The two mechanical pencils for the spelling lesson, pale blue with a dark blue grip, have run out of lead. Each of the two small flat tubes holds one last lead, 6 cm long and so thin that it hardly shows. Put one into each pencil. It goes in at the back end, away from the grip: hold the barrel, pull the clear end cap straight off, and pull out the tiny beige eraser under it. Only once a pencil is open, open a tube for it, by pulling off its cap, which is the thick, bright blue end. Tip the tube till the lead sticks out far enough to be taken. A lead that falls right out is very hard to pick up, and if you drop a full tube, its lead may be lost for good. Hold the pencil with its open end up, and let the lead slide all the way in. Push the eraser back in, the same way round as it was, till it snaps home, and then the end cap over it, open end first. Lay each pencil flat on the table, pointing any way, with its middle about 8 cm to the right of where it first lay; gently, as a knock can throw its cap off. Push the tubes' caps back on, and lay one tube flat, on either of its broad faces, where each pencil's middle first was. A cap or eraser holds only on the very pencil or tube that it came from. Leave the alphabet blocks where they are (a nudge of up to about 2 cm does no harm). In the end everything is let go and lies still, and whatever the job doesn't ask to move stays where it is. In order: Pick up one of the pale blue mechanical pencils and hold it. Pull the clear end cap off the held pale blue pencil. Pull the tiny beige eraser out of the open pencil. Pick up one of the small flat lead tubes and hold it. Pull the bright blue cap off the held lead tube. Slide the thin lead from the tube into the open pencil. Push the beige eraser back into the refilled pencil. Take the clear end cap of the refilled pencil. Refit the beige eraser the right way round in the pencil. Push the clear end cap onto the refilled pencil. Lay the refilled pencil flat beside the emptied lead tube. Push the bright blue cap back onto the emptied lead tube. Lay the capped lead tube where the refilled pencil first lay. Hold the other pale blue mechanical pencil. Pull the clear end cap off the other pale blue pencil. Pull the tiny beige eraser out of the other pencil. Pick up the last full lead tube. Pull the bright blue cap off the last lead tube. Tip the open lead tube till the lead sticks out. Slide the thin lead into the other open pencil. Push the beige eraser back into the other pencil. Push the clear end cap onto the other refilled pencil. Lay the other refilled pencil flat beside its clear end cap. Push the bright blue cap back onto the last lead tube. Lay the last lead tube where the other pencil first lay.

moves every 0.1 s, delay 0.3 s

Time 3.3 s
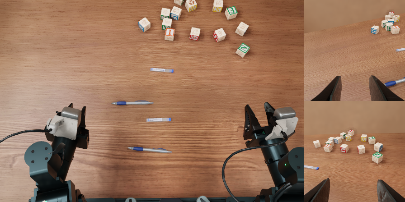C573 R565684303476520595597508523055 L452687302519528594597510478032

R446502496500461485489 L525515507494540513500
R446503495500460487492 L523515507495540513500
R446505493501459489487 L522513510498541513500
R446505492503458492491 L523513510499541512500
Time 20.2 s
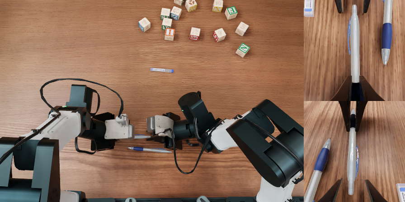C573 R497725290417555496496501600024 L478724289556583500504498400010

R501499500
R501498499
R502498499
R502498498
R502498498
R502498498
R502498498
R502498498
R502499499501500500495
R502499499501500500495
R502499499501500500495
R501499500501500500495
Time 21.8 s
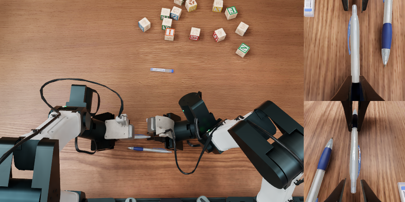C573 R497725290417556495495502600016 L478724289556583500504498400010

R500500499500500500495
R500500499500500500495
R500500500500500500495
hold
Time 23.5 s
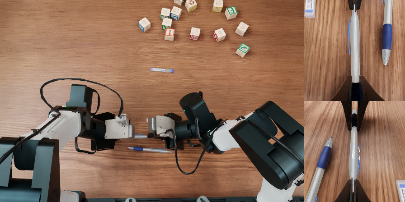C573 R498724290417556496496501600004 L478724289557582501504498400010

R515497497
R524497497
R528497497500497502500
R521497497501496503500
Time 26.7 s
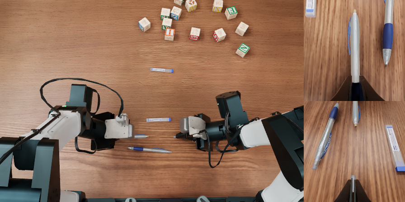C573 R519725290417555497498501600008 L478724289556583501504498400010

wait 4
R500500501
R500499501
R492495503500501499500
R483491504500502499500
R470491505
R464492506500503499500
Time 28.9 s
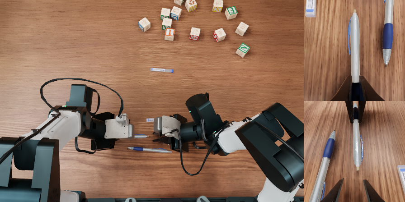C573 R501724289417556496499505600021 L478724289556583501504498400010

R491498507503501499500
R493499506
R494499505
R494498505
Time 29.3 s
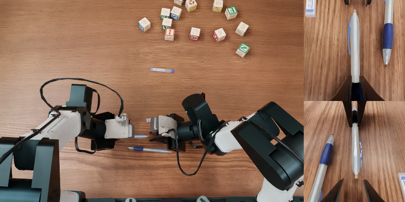C573 R499725289417556496499505600021 L478724289556583501504498400010

R494498505
R494498505
R496499504
R499500502
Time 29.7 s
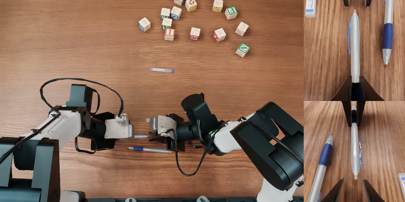C573 R499725290418557497499504600021 L478724289556583501504498400010

hold
hold
hold
R499500500
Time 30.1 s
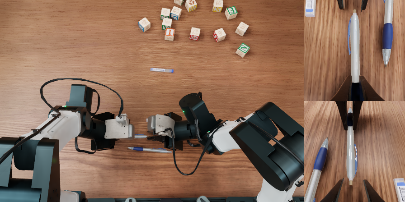C573 R498725291418557499500503600021 L478724289556583501504498400010

R499500499
R498500498
R497500497
R498500498
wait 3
R500499500501500501495
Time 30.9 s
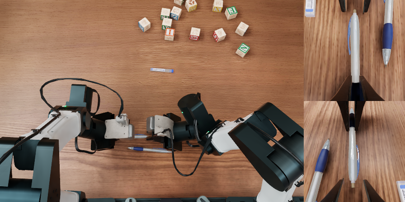C573 R497725290418557498500503600021 L478724289556583501504498400010

R500500500500500501495
R501501499500500500494
R501501498499500500494
R501500498500499500494
R501500498500499500495
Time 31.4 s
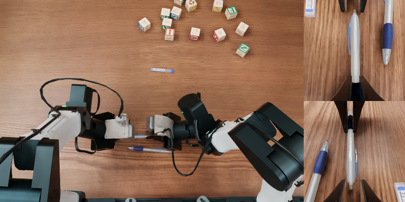C573 R497724291418557499500502600016 L478724289556583501504498400010

R501500498500499500495
R501500499500500500495
hold
hold
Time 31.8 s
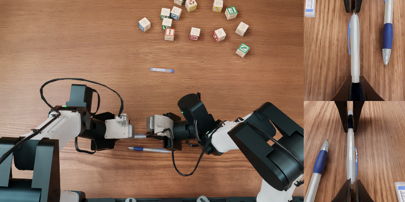C573 R497724291418557499500502600008 L478724289556583501504498400010

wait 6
R502500499
R503500499
R505499500
R507499500
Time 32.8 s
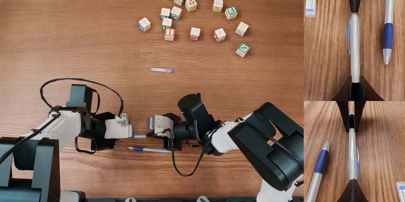C573 R497725290418557498500502600001 L478724289556583501504499400010

R511497500
R514496500
R513494501
R510495501
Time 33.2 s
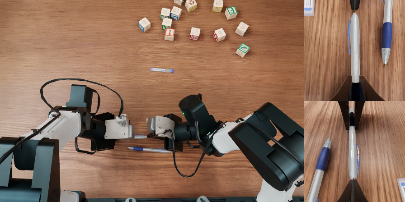C573 R498725290418557498500503600001 L478724289556583500504498400010

R508495502
R508496502502500502500
R508497502
R506498501
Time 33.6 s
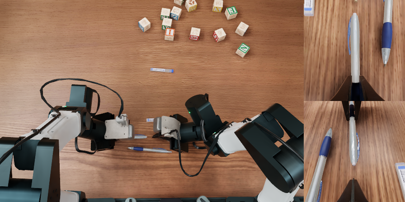C573 R502725290418558499501504600001 L478724289556583500504498400010

R504500502
R503500502
R502500502
R502500502
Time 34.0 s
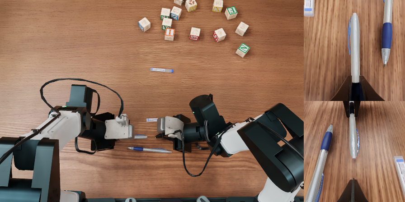C573 R504725290418557499501503600001 L478724289556583500504498400010

R502500502
R502500502
R502500502
hold
hold
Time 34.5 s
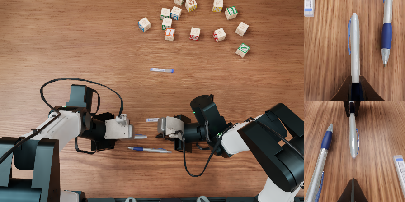C573 R504725290418557500501502600001 L478724289556583500504498400010

hold
hold
R499500499499500500522 L500499501500500500514
R499500499499500500522 L500499501500500500514
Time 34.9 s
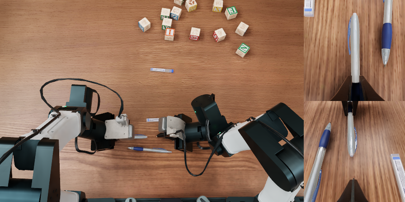C573 R505725290418557500501502600001 L478724289556583500504498400010

R500500500499500500512 L500499501501500500508
hold
hold
hold
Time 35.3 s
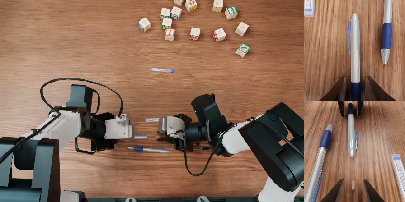C573 R505725290417556500501502600021 L478724289556583500504498400023

L500499501500500500506
L500499501500500500506
R500499500 L500499500
R500499499 L500498499
R507493500499499500500 L500493499
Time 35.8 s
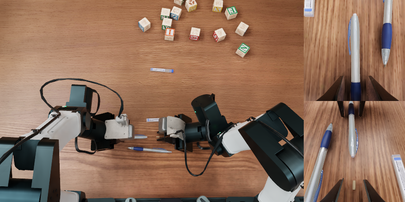C573 R505725290417556500501502600021 L478724289556583500504498400027

R513487501499498499500 L500488499
R523482509 L503482503500499499500
R528480519505497502500 L506479507
R524478523509496504500 L508480508
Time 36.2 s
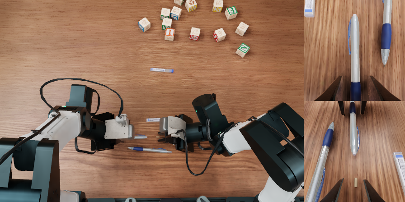C573 R507725289418557497501506600021 L478723289556583500504498400029

R522477527512494506500 L518482514501499497500
R523478529513493506500 L526484520500498496500
R524480531513494506500 L529486520499498495500
R516484526514494505500 L528494520498497495500
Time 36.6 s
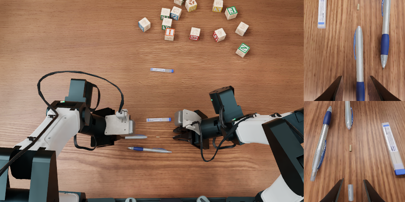C573 R518723291420560494504515599021 L479717291557582501503499400029

R509490518512494504500 L525500515496497496500
R504493512509495503500 L522503510495498497500
R503494511507497502500 L518503508496498498500
R503495510505498501500 L515503507497498498500
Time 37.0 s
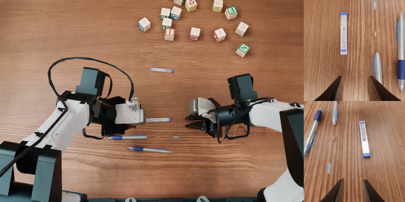C573 R526719300418557496502509600021 L488713299561579504503503400029

R502495509504498501500 L512503506497498499500
R501496508504498501500 L509503504497499499500
R499496507504499501500 L508505502
R499496506504499501500 L508507501
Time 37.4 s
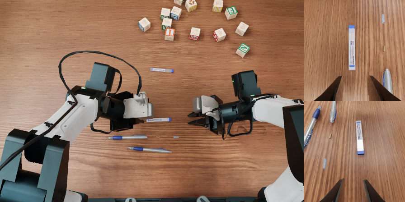C573 R528718302418557497500506600021 L493713302563578503504501400029

R499496505 L508509501
R499496505 L508509500497500500500
R499496505 L506508499497500500500
R499496505 L505506499
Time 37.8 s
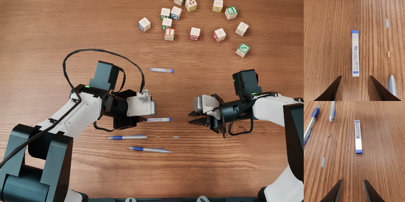C573 R528718302418557497499505600021 L495714303564577503504501400029

R499497503 L503504500
R499498502 L503504499
L502503499
L502503499
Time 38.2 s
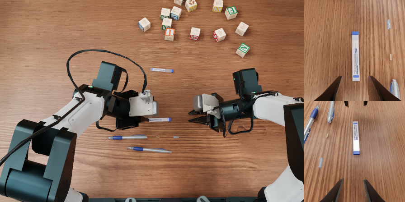C573 R528718303417556497499503600021 L497715303564577503504500400029

L502502500
L502501500
hold
hold
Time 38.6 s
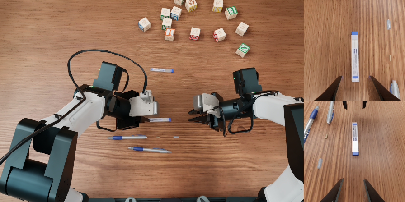C573 R528717304417556497499503600021 L497716303564577502504499400029

hold
hold
L503504501500499500500
L506508503
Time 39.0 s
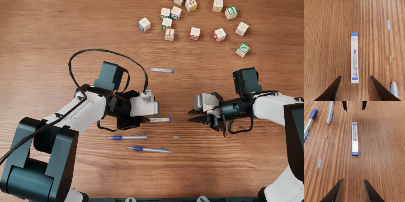C573 R528717304417556497499503600021 L497716303564577501504499400029

L506513500499498500500
L503515498
L500515494498498502500
L498516491496499502500
L497515489496499503500
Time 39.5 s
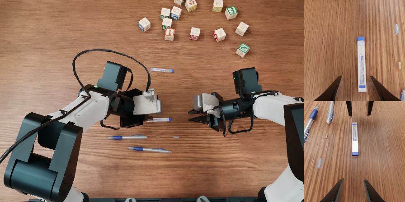C573 R528717304417556497499503600021 L500717306565576504504502400029

L495516489496499503500
L495516489497499503500
L494516488496499503500
L493515487496500503500
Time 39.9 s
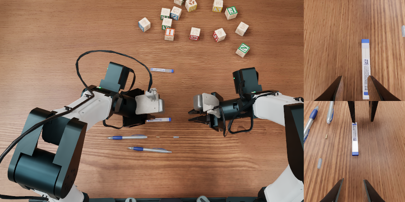C573 R528717304417556497499503600021 L501720307565576505505502400029

L494513488496500503500
L494511489497500503500
L494510490498500503500
L494509490498500503500
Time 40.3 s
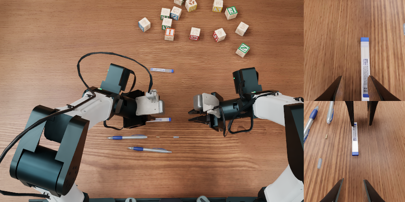C573 R528717304417556497499503600021 L501721306565576504505501400029

L494509490498500503500
L494509490498500503500
L495507493
L497504496
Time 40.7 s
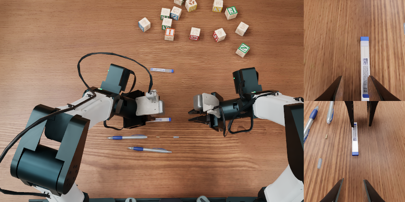C573 R528717304417556497499503600021 L501722306565576504505500400029

L498501498
L499500499
hold
hold
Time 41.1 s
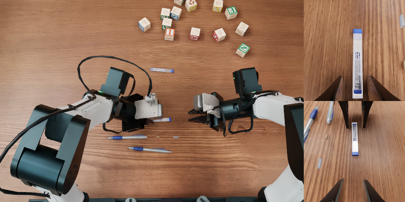C573 R528717304417556497499503600021 L500724304563577502506498400029

L500500500500500500495
L500500500500500500495
L500500500500500500495
L500500499500500500495
L500500499500500500495
L500500499499500500495
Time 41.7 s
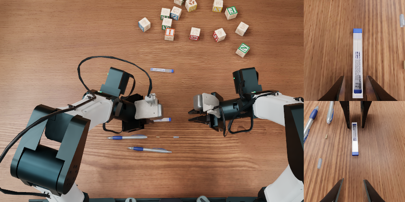C573 R528717304417556497499503600021 L500724304563577503506499400024

L500500499499500500495
L500500499499500500495
L500500499500500500495
L500500500500500500495
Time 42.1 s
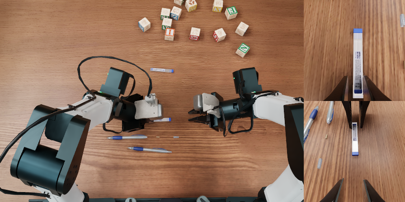C573 R528717304417556497499503600021 L500724304563577503506499400017

L500500500500500500495
L500500500500500500495
L500500500500500500495
L500500500500500500495
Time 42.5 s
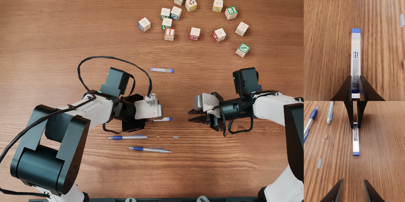C573 R528717304417556497499503600021 L500724304563577503506499400011

L500500500500500500495
L500500500500500500508
hold
hold
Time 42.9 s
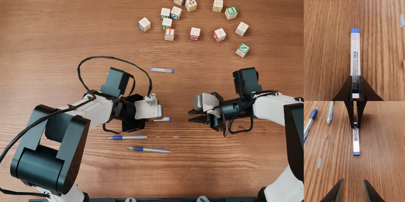C573 R528717304417556497499503600021 L500724304563577503506499400009

hold
R496501501 L500500500500500501500
R492502503500501500500 L499500499499501502500
R484505503 L499500499499502504500
R479508500 L500499501501503504500
R483512495495502499500 L500499504502502504500
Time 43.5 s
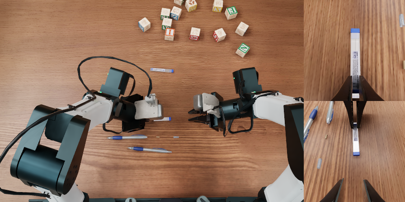C573 R528717304417556498499502600021 L500724303563577502506499400010

R487516492493502498500 L499499507503502504500
R490520489492502497500 L499499508503501504500
R492521487491502496500 L499499508503501504500
R494521488492502496500 L499499508503501504500
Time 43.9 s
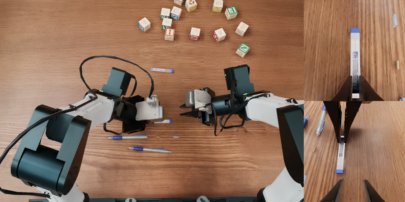C573 R521715308415553501498495600021 L500724302562578499503496400010

R495521488493502497500 L499500508503500503500
R496521488493501497500 L498501506
R497521487492501496500 L499501504
R498520488494501496500 L499500504
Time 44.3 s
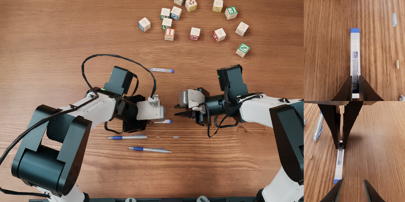C573 R517716308415553501499496600021 L500724302560580499502497400010

R498518489495501496500 L499500503
R500517489495501497500
R502518488494501497500
R503517489494501496500
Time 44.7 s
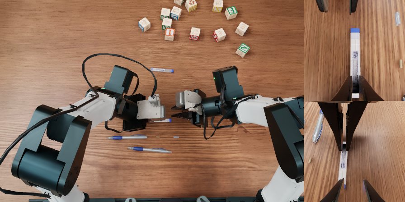C573 R515718307415553500499498600021 L500724303559581500502498400010

R503516489495501496500
R503516489495501497500
R503516489495501497500
R503513491496500497500
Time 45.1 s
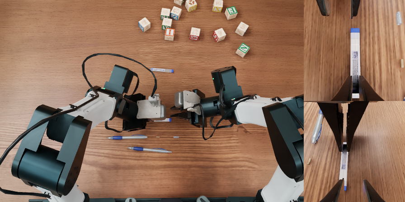C573 R515718307416554500499498600021 L500724303559581500502499400010

R502507495
R501503498
R501502498
R500502498
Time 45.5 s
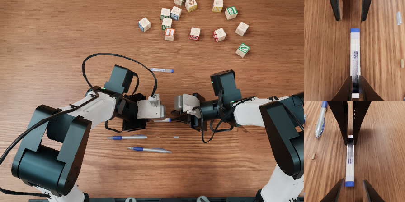C573 R515722305417555498500502600021 L500724303559581500502499400010

R500501498
hold
hold
hold
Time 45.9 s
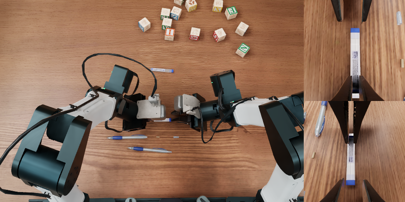C573 R515722304417556498500503600021 L500724303559581500502499400010

hold
R499501500
R498503500
R497505500
R496506500
R497504501
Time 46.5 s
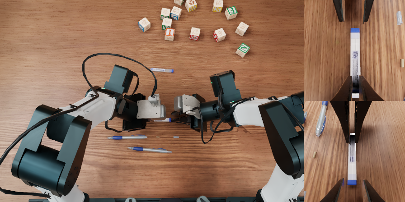C573 R515723304417556498500503600021 L500724303559581500502499400010

R498503501
R499501502
R499500502
R499500502
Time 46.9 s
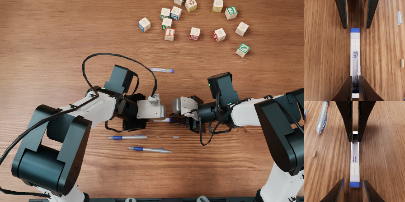C573 R514724303417556497498503600021 L500724303559581500502499400010

R499500502
hold
hold
hold
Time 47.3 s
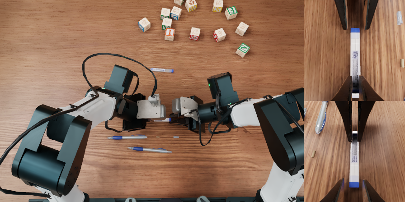C573 R514725303417556497498502600021 L500724303559581500502499400010

R500500500500501500495
R500500500500501500495
R500500500500500500492
R500499501500500500492
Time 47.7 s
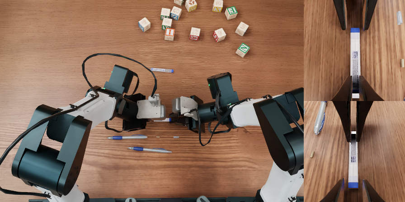C573 R514725304417556498499503600021 L500724303559581500502499400010

R500499501500500500494
R500499501500500500495
R500499501500500500495
R500499501500500500495
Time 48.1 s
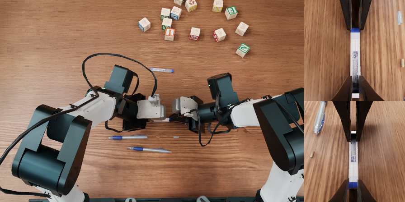C573 R514725304417556498500503600011 L500724303559581500502499400010

R500499501501500500495
R500499501501500500495
R500499501500500500506
hold
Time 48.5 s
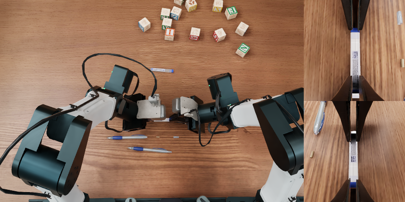C573 R514725304417556498500503600008 L500724303559581500502499400010

hold
R500498501
R500499501
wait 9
R501499501 L499499499
R502499500 L498497499499500501500
R504499500 L495494498499500505500
R505499500 L492491499500500509500
R508498499 L491488501501500513500
R511497500 L492485503503500515500
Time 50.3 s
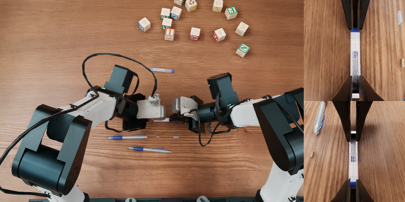C573 R514725304417556498500503600008 L500724303559581500502499400010

R518496500502499500500 L496487505505501512500
R525495499503498501500 L499490506505500507500
R532495502505497501500 L501494505504500504500
R535494504507497502500 L502496503502500502500
